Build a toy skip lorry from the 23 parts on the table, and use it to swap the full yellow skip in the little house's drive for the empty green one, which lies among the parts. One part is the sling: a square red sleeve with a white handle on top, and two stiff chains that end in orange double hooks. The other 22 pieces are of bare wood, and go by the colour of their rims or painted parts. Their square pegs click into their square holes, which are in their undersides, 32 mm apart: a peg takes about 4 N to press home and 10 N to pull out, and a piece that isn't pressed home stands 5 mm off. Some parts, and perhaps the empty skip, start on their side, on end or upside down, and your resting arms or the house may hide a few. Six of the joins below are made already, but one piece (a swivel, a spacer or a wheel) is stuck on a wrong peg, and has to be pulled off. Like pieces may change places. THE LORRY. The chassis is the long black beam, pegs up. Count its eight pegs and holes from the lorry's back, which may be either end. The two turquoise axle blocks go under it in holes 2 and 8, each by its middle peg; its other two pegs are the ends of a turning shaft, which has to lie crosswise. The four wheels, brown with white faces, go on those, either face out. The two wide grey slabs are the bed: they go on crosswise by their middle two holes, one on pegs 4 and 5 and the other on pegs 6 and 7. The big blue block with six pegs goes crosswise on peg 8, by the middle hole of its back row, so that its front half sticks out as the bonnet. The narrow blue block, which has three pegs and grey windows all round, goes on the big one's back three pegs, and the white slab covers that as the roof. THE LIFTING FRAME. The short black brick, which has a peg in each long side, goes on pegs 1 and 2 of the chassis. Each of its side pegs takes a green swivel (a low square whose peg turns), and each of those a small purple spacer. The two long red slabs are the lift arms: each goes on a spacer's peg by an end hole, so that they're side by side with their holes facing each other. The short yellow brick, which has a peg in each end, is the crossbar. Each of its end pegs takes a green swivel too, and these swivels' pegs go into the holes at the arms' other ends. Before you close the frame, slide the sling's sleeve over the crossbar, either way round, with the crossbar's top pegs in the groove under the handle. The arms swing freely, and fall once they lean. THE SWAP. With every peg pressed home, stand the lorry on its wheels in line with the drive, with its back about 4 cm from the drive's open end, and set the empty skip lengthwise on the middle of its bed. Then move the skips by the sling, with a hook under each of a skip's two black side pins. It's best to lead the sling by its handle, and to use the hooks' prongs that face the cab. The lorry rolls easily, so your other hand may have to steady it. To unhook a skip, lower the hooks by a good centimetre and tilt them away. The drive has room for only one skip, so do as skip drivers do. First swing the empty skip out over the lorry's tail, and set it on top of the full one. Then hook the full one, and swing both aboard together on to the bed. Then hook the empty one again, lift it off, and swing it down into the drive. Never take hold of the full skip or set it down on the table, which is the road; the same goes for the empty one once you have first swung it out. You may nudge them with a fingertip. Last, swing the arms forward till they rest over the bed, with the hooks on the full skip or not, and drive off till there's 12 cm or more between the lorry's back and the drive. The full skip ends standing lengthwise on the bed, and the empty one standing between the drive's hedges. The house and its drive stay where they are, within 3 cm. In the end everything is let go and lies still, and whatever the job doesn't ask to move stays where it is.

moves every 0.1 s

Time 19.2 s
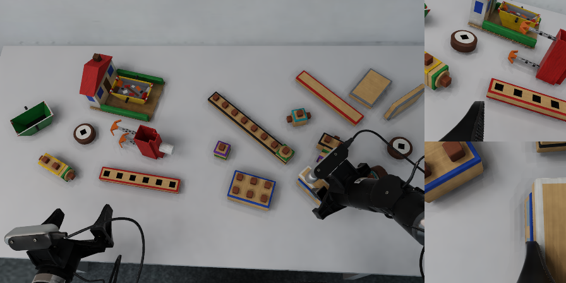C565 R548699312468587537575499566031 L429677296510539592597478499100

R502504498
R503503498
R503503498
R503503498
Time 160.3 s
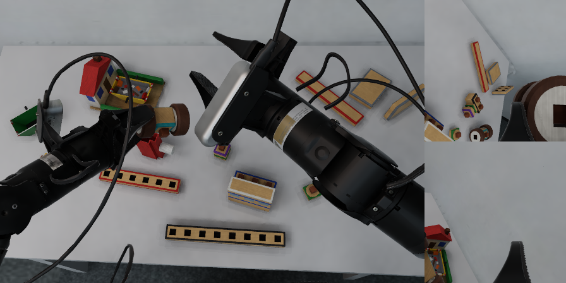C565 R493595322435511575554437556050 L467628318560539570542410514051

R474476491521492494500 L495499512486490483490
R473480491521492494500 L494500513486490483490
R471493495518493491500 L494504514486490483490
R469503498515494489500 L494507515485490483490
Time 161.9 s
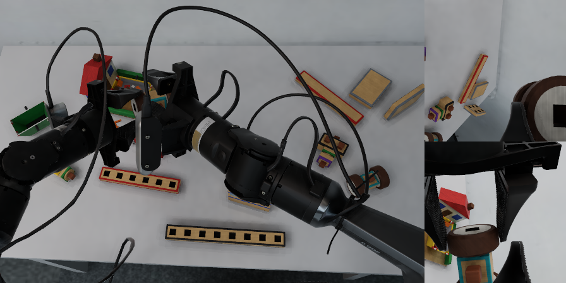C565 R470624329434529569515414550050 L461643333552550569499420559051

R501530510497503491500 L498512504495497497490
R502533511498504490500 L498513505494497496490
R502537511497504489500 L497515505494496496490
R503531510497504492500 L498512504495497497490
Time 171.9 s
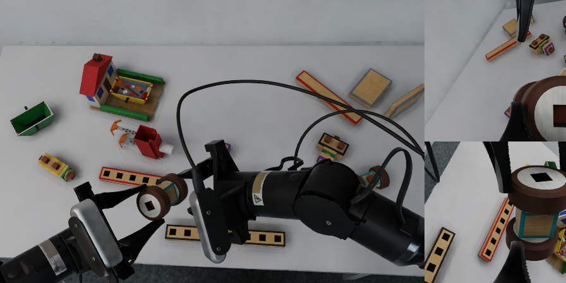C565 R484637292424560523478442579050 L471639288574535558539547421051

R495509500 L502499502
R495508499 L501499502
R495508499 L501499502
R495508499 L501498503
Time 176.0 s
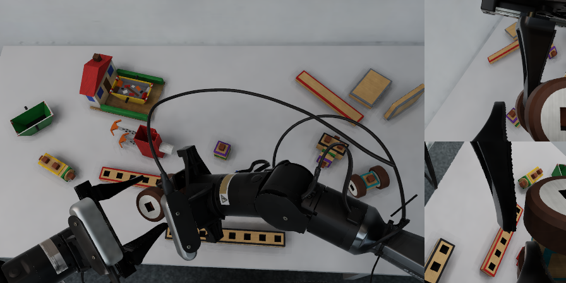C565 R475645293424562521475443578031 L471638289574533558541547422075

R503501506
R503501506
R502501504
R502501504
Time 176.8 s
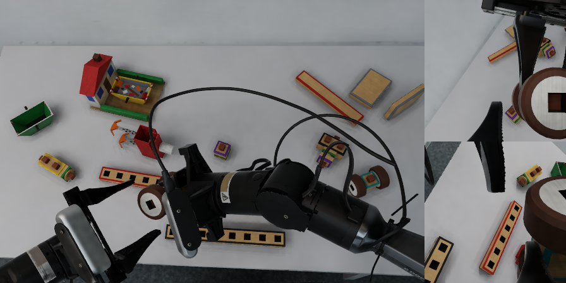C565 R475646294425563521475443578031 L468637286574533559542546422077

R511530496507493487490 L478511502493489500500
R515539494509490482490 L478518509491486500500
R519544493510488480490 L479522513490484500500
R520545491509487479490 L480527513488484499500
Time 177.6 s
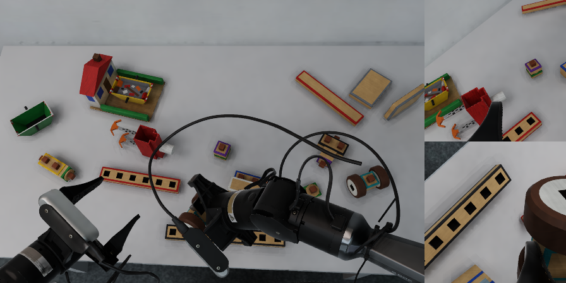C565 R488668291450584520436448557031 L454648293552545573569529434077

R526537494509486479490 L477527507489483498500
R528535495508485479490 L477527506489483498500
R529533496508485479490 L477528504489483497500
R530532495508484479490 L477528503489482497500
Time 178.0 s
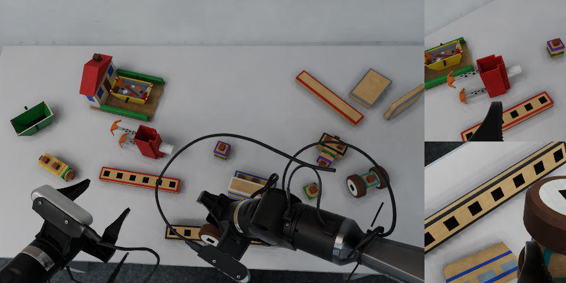C565 R497678290465591521419460542031 L447655296538552577582520446077

R531530496507485479490 L476527501490482497500
R532528497507485479490 L476527500490482496500
R532526498507484479490 L477527499490482496500
R531524499507484479490 L478526498490483496500
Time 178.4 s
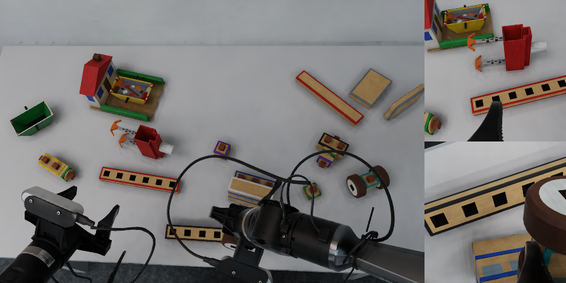C565 R506685290481595523407475526031 L439662297525558578592511462077

R523518498504489485490 L485519497493488497500
R521515499504490486490 L487518496494489498500
R521513499503490487490 L487517496494490498500
R521513499504490486490 L487517496494490498500
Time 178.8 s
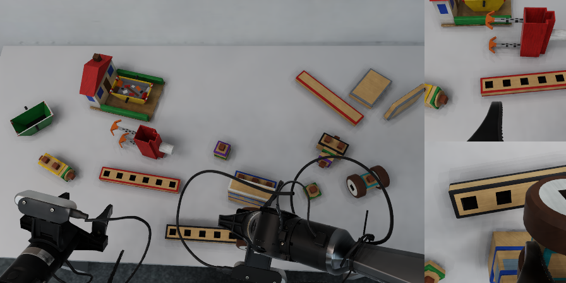C565 R511689290491596526402486515031 L435666297518561577596506474077

R518511499503492488490 L490515496495492498500
R513512499502494491490 L493513496496494499500
R510512498501496493490 L495510497497496499500
R508513498501497494490 L496509497497497500500
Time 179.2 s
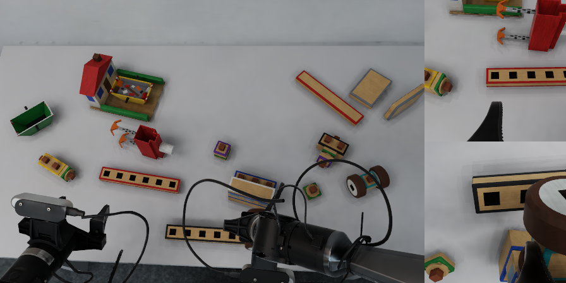C565 R515692290497596527401494510031 L433668296514563577598503479077

R506513498501497495490 L496508497497498500500
R506513498501497496490 L497509497497498500500
R505512499501497497490 L497509497497498500500
R503509499501498498490 L497508497497498500500
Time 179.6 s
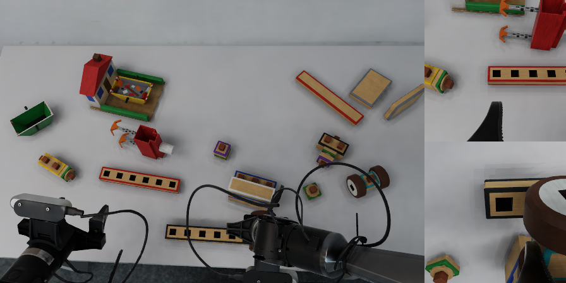C565 R517694290499596528400497508031 L432668296513563576598502481077

R501506499 L498507497
R501504499 L498507497
R501504498 L498507498
R501504498 L498506498
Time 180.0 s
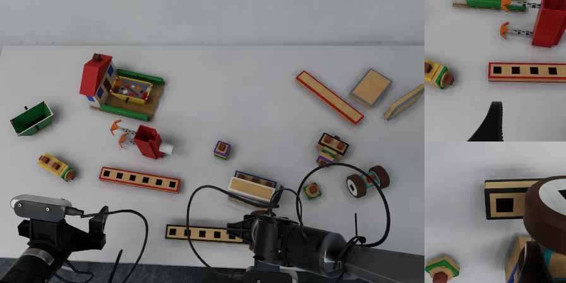C565 R517695290499596528400497508031 L432670296513564576598502482077

R501504498 L499504499
R501503499 L500502499
R501502499
hold
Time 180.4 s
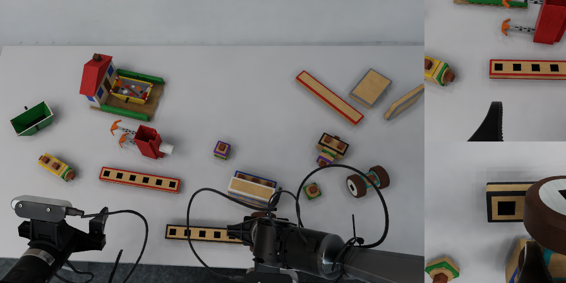C565 R517696289500596528400498507031 L432670296512565575598502482077

hold
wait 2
R500503499499500499490
R501506498
R501505498
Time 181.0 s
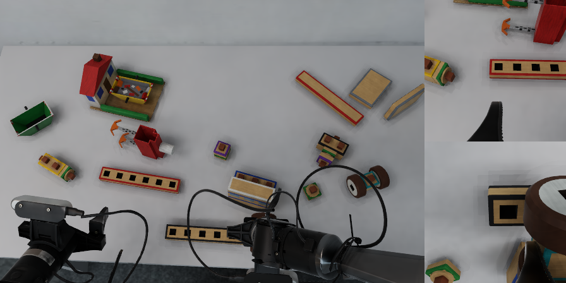C565 R517697289501596528400499507031 L432670296512565575598502482077

R500503499
hold
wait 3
R500501499
R500503499
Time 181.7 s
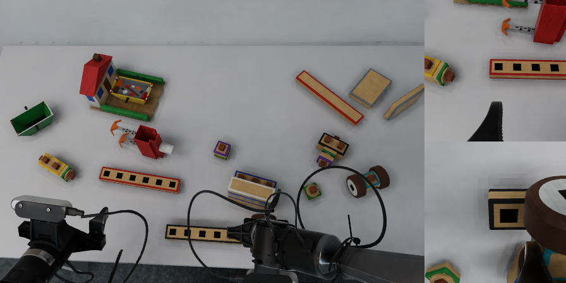C565 R517697289501596527400499507031 L432670296512565575598502482077

R500504499
R500504500
R500502500
hold
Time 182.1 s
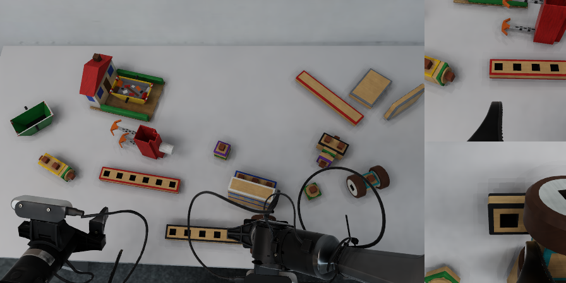C565 R517699289501596527400499507031 L432670296512565575598502482077

hold
hold
R500502500
R500504500
R500503500
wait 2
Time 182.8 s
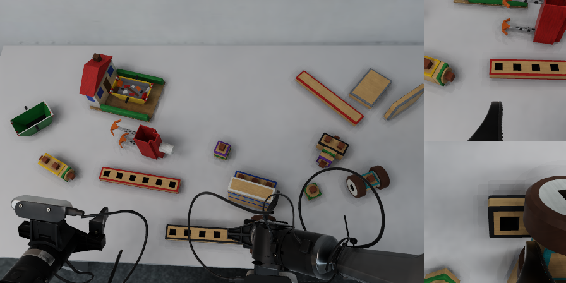C565 R517699289501596527400499507031 L432670296512565575598502482077

hold
R501502500499500499490
R502504499
R503506499
R504508498499500498490
R505509498498500497490
R506510497498501497490
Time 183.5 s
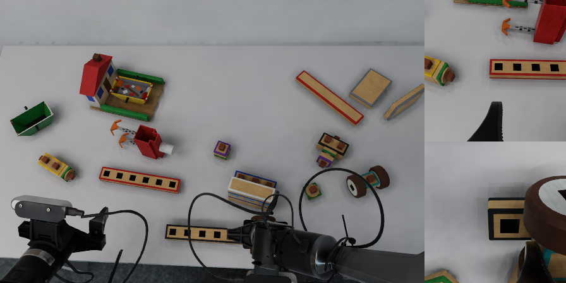C565 R517700289501596527400499507031 L432670296512565575598502482077

R507511497498501496490
R508511497498501496490
R509512496498501496490
R509513496497501495490
R509513496497501495490
R509513496497501495490
R509513496498501496490
R509513496498501495490
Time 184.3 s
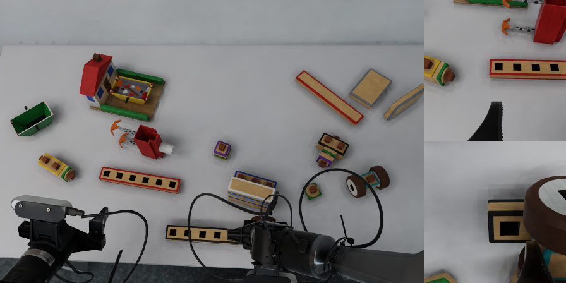C565 R517701289502596527400500507031 L432670296512565575598502482077

R509513496497501495490
R509513496497501496490
R509513496497501495490
R509513496497501495490
R504505498499500498490
R499497501501500501490
R499498501
hold
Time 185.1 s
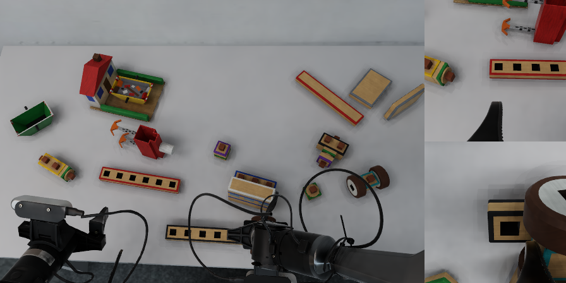C565 R517701289502596527400500507031 L432670296512565575598502482077

R500499501500500500528
R500499501500500500528
R500499501500500500521
hold
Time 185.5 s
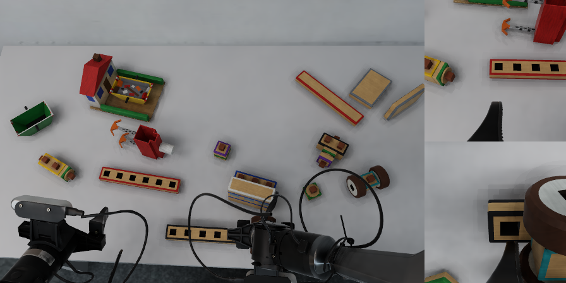C565 R517701289502596527400500507056 L432670296512565575598502482077

hold
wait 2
R499491498
R499483496
R499473493
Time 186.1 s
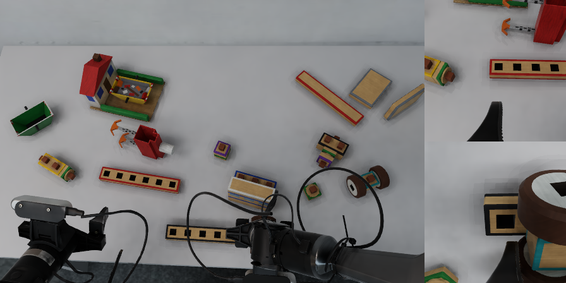C565 R516698289501596528400499507056 L432670296512565575598502482077

R500467490
R507468499501505500500
R514471510502510501500
R521477521503516501500
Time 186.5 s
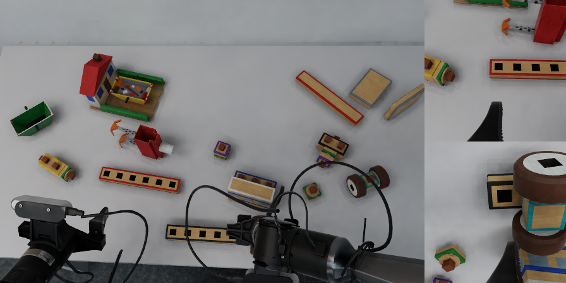C565 R518688289501596530401497512056 L432670296512565575598502482077

R526481529504520502500
R521486524504516502500
R523486525505517502500
R526485527506518502500
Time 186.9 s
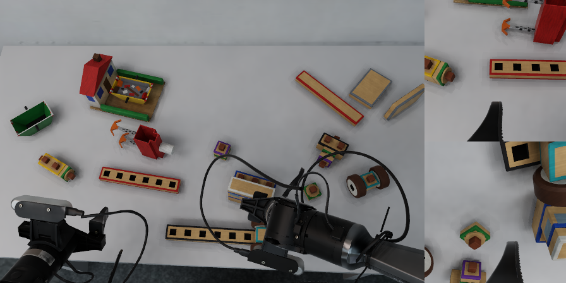C565 R525684297505594533405494531056 L432670296512565575598502482077

R523487522505516501500
R525488522505517501514
R530487523505519501514
R525489519504515501506
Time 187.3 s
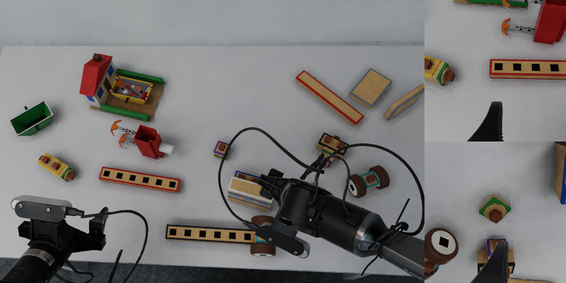C565 R533681305510592537412491547069 L432670296512565575598502482077

R529491519504516500500
R533494521505519499500
R528495517504516499500
R532499515503517498500
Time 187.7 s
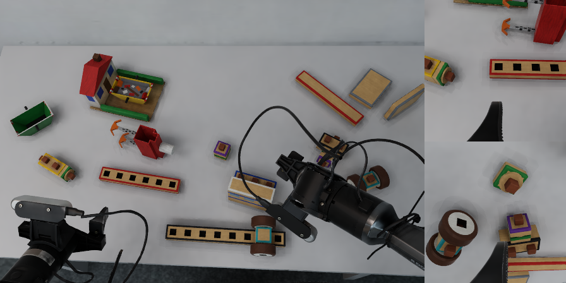C565 R541680311517591539422488561069 L432670296512565575598502482077

R537504515502518497500
R533505512501516497500
R535511510500516495500
R538516509499517495500
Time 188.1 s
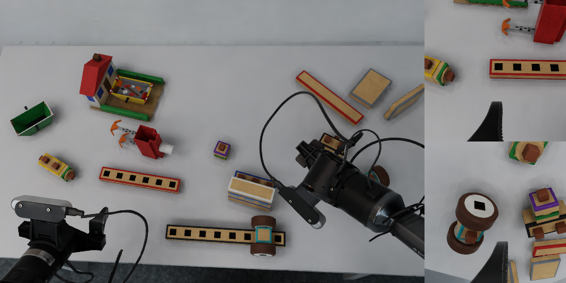C565 R552681315526589536434489574069 L432670296512565575598502482077

R536516507499516495500
R536517506499516495500
R538518505498517495500
R536518504498515495500
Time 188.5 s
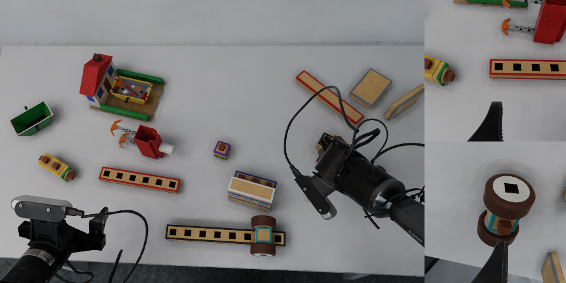C565 R564686317537588529448494585069 L432670296512565575598502482077

R533517502499514496500
R529516500499512496500
R526514500499511497500
R522512499499509497500
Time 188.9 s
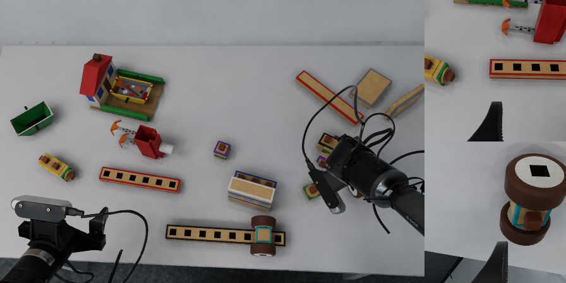C565 R573691317544587522460497592069 L432670296512565575598502482077

R518510499499507498500
R513510500499504498500
R510510500
R508510500
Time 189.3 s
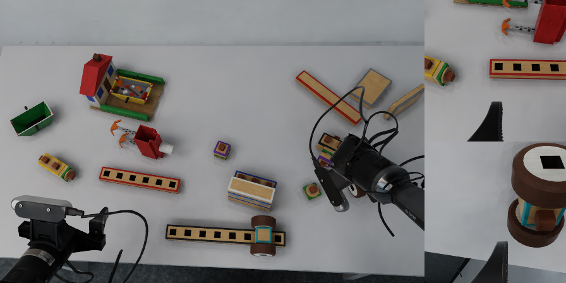C565 R576693317546586520464498593069 L432670296512565575598502482077

R507510500
R507510500
R507510500
R506508499
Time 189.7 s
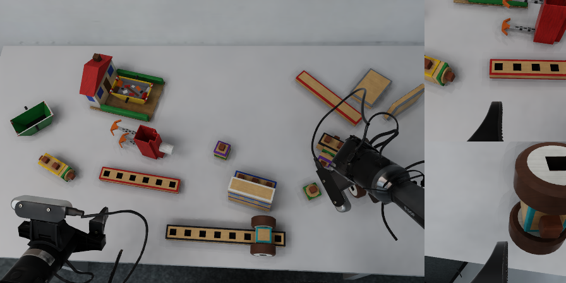C565 R578696318546586520464498593069 L432670296512565575598502482077

R504505499
R503503498
R503503498
R503503498
R503503498
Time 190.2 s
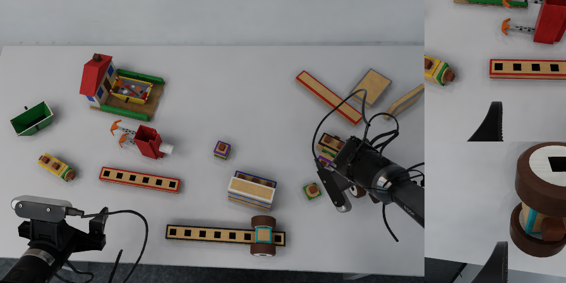C565 R578696318546586520464498593069 L432670296512565575598502482077

R502502499
hold
hold
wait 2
R505508501
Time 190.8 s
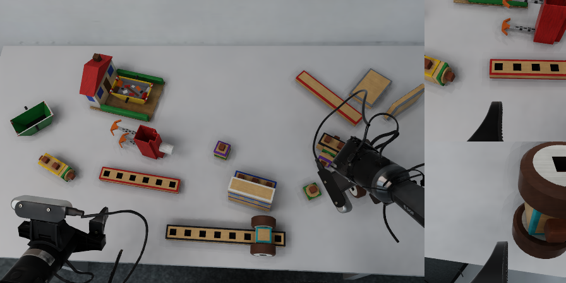C565 R579697317547586519464498593069 L432670296512565575598502482077

R509514502
R511517503
R506511503
R504508503
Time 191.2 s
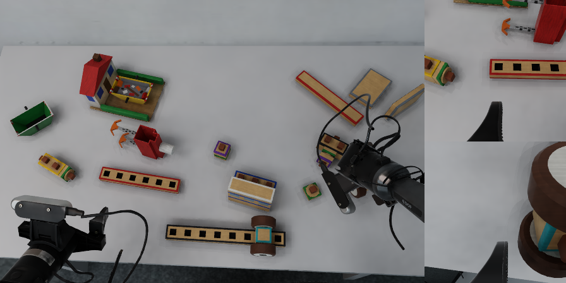C565 R582702318547586519464498593069 L432670296512565575598502482077

R504508502
R505509502
R503506501
R502505501
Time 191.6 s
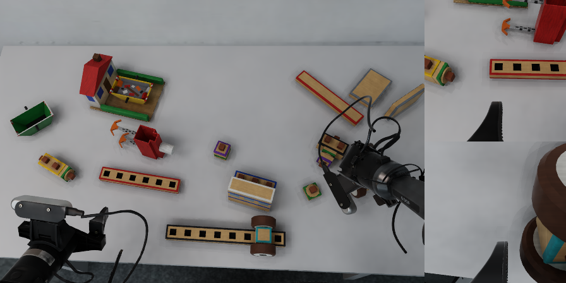C565 R583704318546586519464498593069 L432670296512565575598502482077

R503506501
R504508501
R504508502
R502505502500500500460
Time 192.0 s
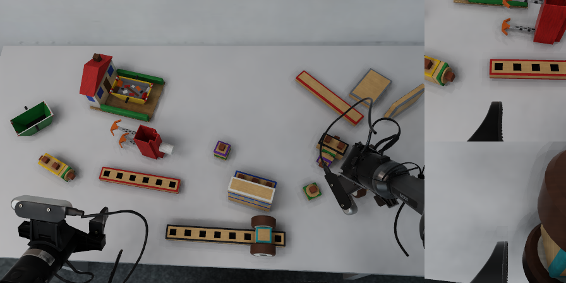C565 R584707319546586519464498593062 L432670296512565575598502482077

R501502501500500500460
R500500500500500500460
R500500500500501500460
R500500500500501500460
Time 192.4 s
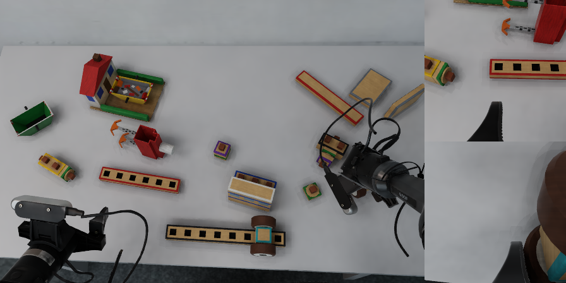C565 R585707319546586519464498593051 L432670296512565575598502482077

R500500500500500500460
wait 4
R500492500
R500484500
R486479500501500505490 L508496500501506501500
R472476501502501511490 L515493499501511502500
